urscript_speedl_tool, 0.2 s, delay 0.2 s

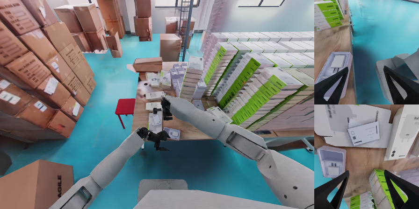R 79 687 438, 6 99 16, -6 -16 99, 90. L 80 737 222, 84 50 -18, -21 0 -98, 89. Base. Head 0 52. Camera 804, 0 78 62, 100 0 0

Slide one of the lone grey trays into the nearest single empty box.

speedl(in_tool([0.000, 0.000, 0.000, 0.00, 0.00, 0.00]), a=5) # right
rq_move(2) # right
speedl(in_tool([0.000, 0.000, 0.000, 0.00, 0.00, 0.00]), a=5) # left
rq_move(3) # left
set_base([0.046, 0.017, 0.00])
set_head([0.00, 0.00])
